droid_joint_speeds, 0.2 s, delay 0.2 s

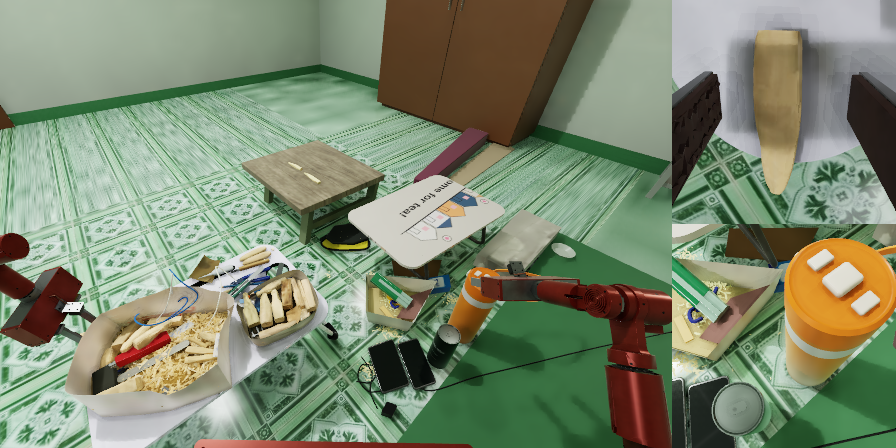R joints 120 -76 -83 -95 16 81 -7, 593 -404 151, 71 1 -71, 2 -100 1, 94. L joints -127 -48 120 -48 -63 76 93, 509 648 30, 7 -19 -98, -98 -19 -4, 52. Torso joints 200. Base. Camera 106 -1 737, 77 1 -64, 1 -100 1

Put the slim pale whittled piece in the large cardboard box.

[0.00, 0.00, 0.00, 0.00, 0.00, 0.00, 0.00, 0.00, -0.02, -0.03, 0.00, 0.09, 0.01, -0.03, 0.06, 0.46, 0.000, 0.000, 0.000, 0.00]
